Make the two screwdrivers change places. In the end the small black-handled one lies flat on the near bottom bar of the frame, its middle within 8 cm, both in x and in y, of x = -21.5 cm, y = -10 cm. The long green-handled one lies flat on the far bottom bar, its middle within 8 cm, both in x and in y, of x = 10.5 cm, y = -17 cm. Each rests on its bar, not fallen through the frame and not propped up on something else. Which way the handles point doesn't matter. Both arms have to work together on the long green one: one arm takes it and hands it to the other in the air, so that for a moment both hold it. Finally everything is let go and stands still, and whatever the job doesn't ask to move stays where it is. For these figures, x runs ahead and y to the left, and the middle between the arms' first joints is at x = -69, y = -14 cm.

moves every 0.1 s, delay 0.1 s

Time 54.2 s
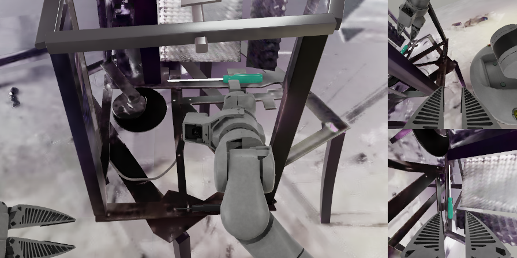C556 R525695403505555583497417555050e557665259 L447700326569567527509529405039e379608228

done
